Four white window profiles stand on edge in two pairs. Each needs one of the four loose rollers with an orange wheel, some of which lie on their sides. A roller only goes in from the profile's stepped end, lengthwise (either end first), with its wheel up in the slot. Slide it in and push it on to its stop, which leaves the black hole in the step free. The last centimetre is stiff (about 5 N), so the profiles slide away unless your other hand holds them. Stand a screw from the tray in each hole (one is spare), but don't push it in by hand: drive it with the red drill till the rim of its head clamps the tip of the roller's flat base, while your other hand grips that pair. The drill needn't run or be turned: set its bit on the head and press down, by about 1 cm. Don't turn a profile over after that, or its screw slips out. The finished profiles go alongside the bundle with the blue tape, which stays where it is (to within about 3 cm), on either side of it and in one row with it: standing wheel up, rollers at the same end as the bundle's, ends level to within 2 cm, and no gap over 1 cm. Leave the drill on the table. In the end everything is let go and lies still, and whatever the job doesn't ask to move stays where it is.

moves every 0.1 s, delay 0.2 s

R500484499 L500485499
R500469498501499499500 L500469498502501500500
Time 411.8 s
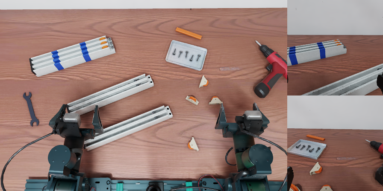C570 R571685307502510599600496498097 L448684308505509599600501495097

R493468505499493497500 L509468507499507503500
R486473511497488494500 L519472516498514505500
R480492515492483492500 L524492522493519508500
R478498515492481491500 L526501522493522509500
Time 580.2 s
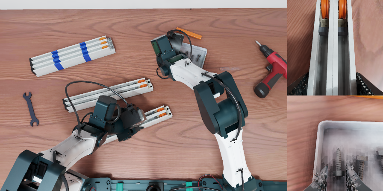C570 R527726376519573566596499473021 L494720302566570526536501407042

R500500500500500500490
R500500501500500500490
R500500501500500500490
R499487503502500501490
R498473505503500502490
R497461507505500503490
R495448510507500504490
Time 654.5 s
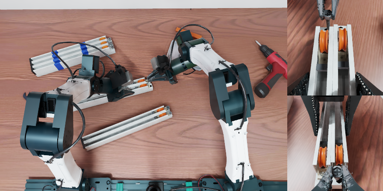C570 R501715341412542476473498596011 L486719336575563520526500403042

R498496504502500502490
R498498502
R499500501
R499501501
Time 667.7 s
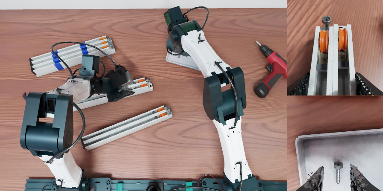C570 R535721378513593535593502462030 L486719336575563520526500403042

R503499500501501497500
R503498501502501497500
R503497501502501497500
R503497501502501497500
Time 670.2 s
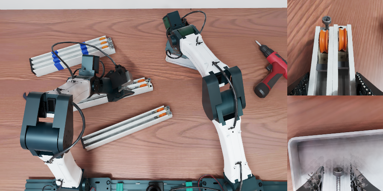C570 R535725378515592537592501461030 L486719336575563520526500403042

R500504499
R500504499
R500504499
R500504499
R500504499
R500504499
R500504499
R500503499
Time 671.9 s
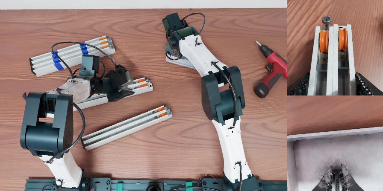C570 R535727377515592536592500461011 L486719336575563520526500403042

R500487502501500500490
R500474504503500501490
R499462506505499502490
R498450510507499503490
R499443500508493503490
R501439490508488503490
R503448474506483502490
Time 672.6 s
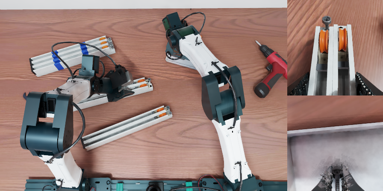C570 R535725376516593534592498461011 L486719336575563520526500403042

R503461466505480502490
R503474465503480501490
R503481463501478501490
R502482462502475501490
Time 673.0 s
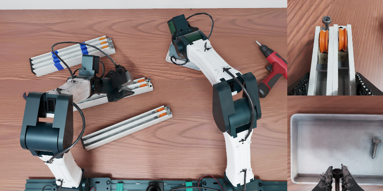C570 R537716367511591540596500474011 L486719336575563520526500403042

R500479472503479502490
R499478472504477502490
R499480469504476502490
R500481474503480502490
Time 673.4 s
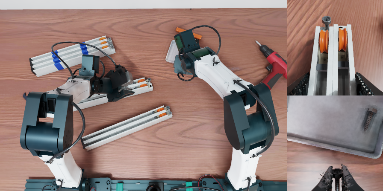C570 R539717355504592540600499493011 L486719336575563520526500403042

R500481474504479502490
R501482471504477503490
R503483474503480502490
R502483474504480503490
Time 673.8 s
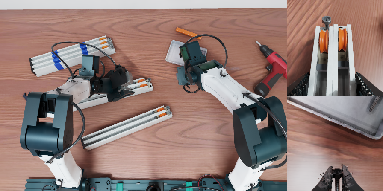C570 R540717344497592540599498512011 L486719336575563520526500403042

R501486471505478503490
R501488471503480503490
R500493473503481503490
R500498475503482503490
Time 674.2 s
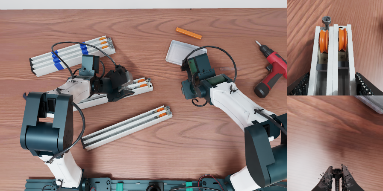C570 R542717332491592538596497529011 L486719336575563520526500403042

R501502474502484503490
R499503485502487503490
R497502494503490503490
R496502499503492503490
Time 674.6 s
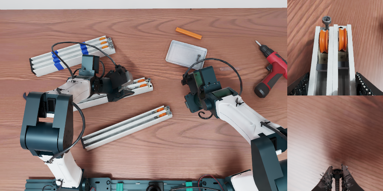C570 R543721323486593535590498543011 L486719336575563520526500403042

R497503499501493503490
R498504499500494503490
R498503499500495503490
R498503499500496503490
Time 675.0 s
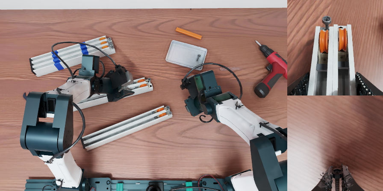C570 R543724322484592535587497548011 L486719336575563520526500403042

R498503500500497504490
R498505501500498503490
R498504500500498503490
R498501500500498503490
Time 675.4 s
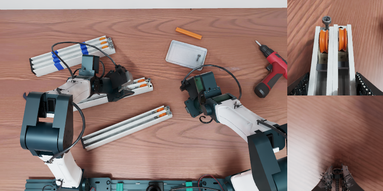C570 R543726321483592535587497550011 L486719336575563520526500403042

R498498500500498503490
R498498500500498503490
R499498500500498503490
R498498500500498503490
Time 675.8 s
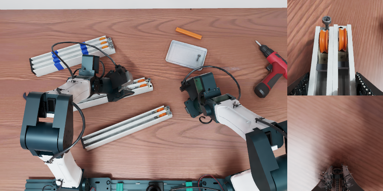C570 R543728322483592535587497550011 L486719336575563520526500403042

R499498499500498503490
R499498499500498503490
R499498499500498503490
R499498499500498503490
R499498499500498503490
R499498499499498503490
R499498499499498503490
R499498499500498503490
R499498499500498503520
R499498499499498503520
R499498498499498503515
R498498498499497503500
R498498498499497503500
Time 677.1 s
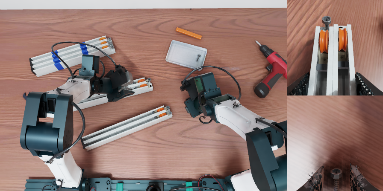C570 R543727322483592536587497550029 L486719336575563520526500403042

R498498498499497503500
R498496498493499498500
R499493498487500494500
R498489503484500491500
R497487509485500490500
R496485513486500490500
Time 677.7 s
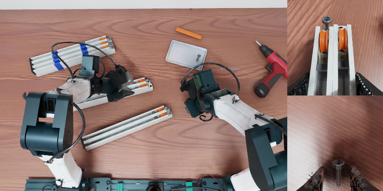C570 R544728319487597523587500550029 L486719336575563520526500403042

R496485515486501490500
R496488514486501490500
R496491514486501490500
R496494513487501491500
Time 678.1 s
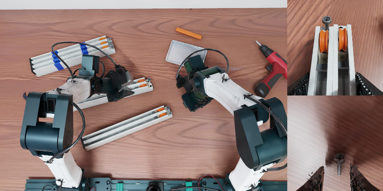C570 R544726318500600497586502550029 L486719336575563520526500403042

R496496512488500491500
R496498511491500493500
R496499511494500495500
R497499510499501497500
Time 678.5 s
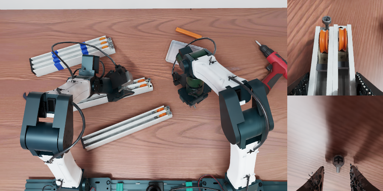C570 R544726319511596476587503550029 L486719336575563520526500403042

R497499509
R497498507
R497499507
R497499506
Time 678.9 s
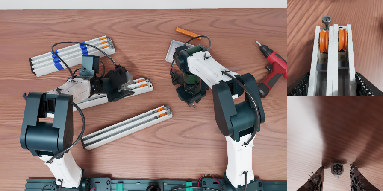C570 R544727319514595471587502550029 L486719336575563520526500403042

R497498506
R497498506
R497498506
R497498506
R497498506
R497498505
R498498504
R499498503
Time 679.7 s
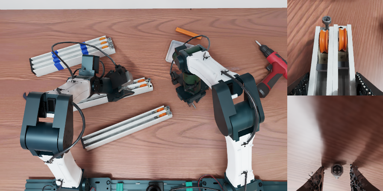C570 R544727320515595471587501549029 L486719336575563520526500403042

R499498503
R499498503
R499498503
R499498502
R499498502
R499498502
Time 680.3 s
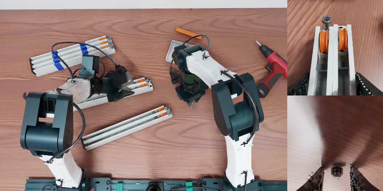C570 R544727321515595472587501549029 L486719336575563520526500403042

hold
hold
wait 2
R500499500500500500471
R500499500500500500471
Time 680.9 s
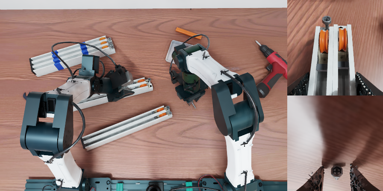C570 R543727321515595472587501549029 L486719336575563520526500403042

R500499500500500500490
R500500500500500500490
R500500500500500500490
R498483505503499502490
R496465509506499503490
R492460509510495509490
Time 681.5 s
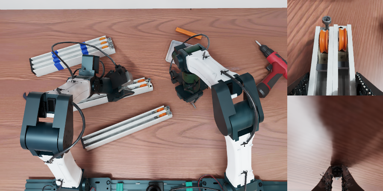C570 R543727321514595473587501549011 L486719336575563520526500403042

R487460507513492514490
R483467504514488518490
R482477497511486519490
R481484494509485520490
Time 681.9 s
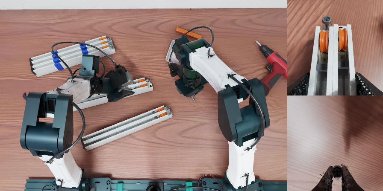C570 R541718326509598484585501552011 L486719336575563520526500403042

R479485494509484520490
R479483496510484521490
R479482496511484521490
R479482496511484521490
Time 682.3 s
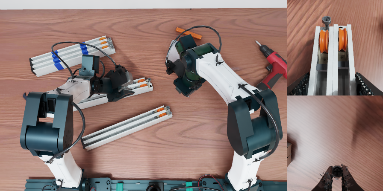C570 R535714328492600498577507563011 L486719336575563520526500403042

R480483495511484521490
R481483495511484521490
R483484495511484521490
R483483496511484522490
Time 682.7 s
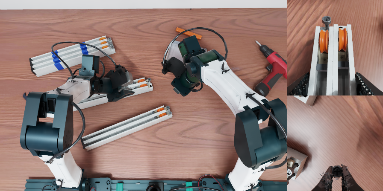C570 R528711331473596510566511575011 L486719336575563520526500403042

R482483495512484522490
R481482495512484522490
R481481493512483521490
R481484494511483521490
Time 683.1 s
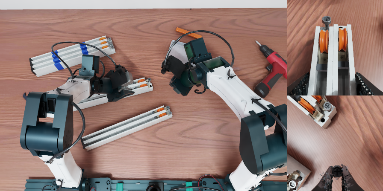C570 R522708333453586519553511584011 L486719336575563520526500403042

R482488493510484521490
R481492493509484521490
R481496492508484521490
R479497493507484521490
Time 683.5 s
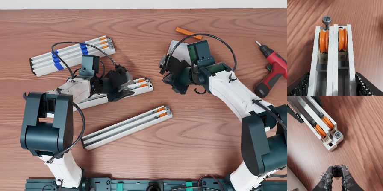C570 R515705336434572523539506592011 L486719336575563520526500403042

R480501492505484519490
R486502489502487514490
R489506488501490511490
R491509489501491510490
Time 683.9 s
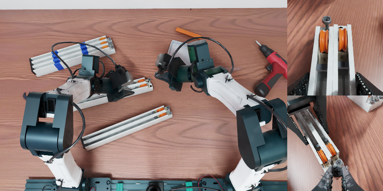C570 R507702339419555522526500597011 L486719336575563520526500403042

R492513490499492508490
R494514488497493506490
R497513488497495505490
R499512488497496504490
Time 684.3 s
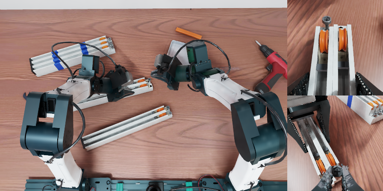C570 R504703341414547520521496598011 L486719336575563520526500403042

R500515487496497503490
R501516487495497502490
R501513487495497502490
R501509488496497502490
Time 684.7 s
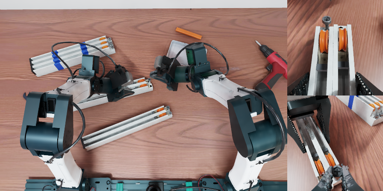C570 R504705341413544520519495598011 L486719336575563520526500403042

R501507488496497502490
R501506488496498502490
R501506488496498502490
R501506488496498502490
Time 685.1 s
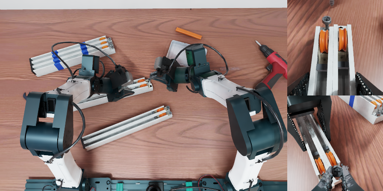C570 R504706341412544519519496598011 L486719336575563520526500403042

R501506488496497501490
R501506489496497501490
R501505489497497501490
R500504489497497502490
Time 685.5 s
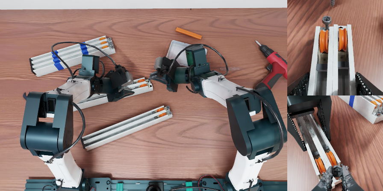C570 R504707340412544519519496598011 L486719336575563520526500403042

R501504490497497502490
R501505489497497502490
R501505489497497502490
R501505489497497502490
R501505490497497502490
R501505490497497501490
R501504491498498501490
R501504492
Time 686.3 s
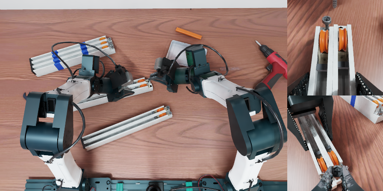C570 R503707340412544518519497598011 L486719336575563520526500403042

R501504492
R501503493
R501503493
R501503493
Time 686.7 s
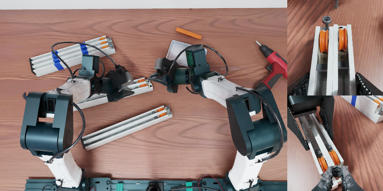C570 R504707339412544518519498598011 L486719336575563520526500403042

R501503493
R501503493
R501502494
R501501496
R500499498
hold
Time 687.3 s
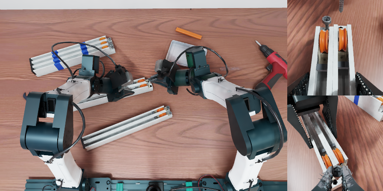C570 R504708338412544516518500598011 L486719336575563520526500403042

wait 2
R499502500501499499490
R497505499501499498490
R497507500
R497510500
R499512501
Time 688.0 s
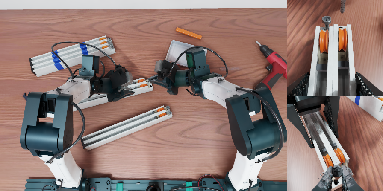C570 R503708337412544516517499599011 L486719336575563520526500403042

R500512501
R500512500
R500513500
R500511500
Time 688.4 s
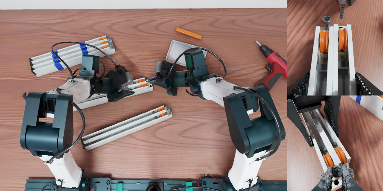C570 R503710337412544515516499599011 L486719336575563520526500403042

R500509500
R500506500
R500506500
R500506500
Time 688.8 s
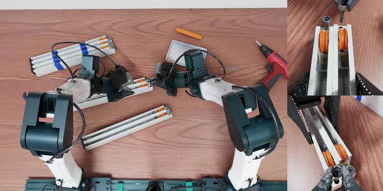C570 R503712337412544515516499599011 L486719336575563520526500403042

R500505500
R500505500
R500505500
R500505500
R500505500
R500505500
R500505501
R500503501
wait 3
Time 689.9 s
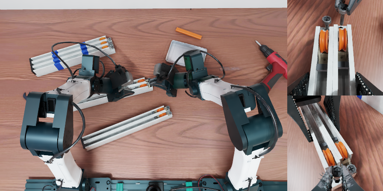C570 R503713337412545515516499599011 L486719336575563520526500403042

R500502501
R500504501
R500506500
R500507500
R500507500
R500507500
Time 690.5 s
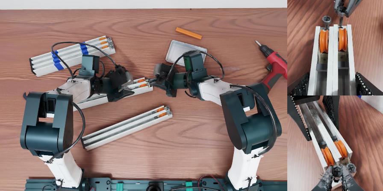C570 R503715337412545515516498599011 L486719336575563520526500403042

R500504500
R500502499
hold
hold
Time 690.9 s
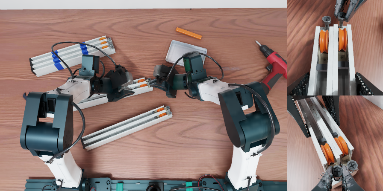C570 R503716337412546515516499599011 L486719336575563520526500403042

hold
hold
R500500501499500500514
R500500501499500500507
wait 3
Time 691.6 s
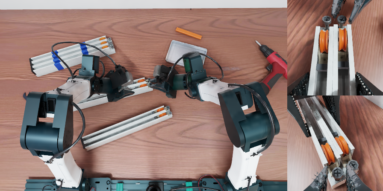C570 R503717337412546515516499599020 L486719336575563520526500403042

hold
R500498501
R505483500502501501500
R510467500503501501500
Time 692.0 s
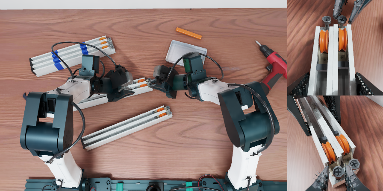C570 R503717337412546515516500599018 L486719336575563520526500403042

R523462501503507501500
R534458504505513502500
R532468503503513502500
R536481504500517501540
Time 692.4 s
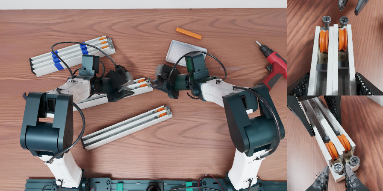C570 R506713336413547517519501598018 L486719336575563520525500403042

R540488504498520500540
R535489504498518500540
R537489506498521500533
R540490505497523500521
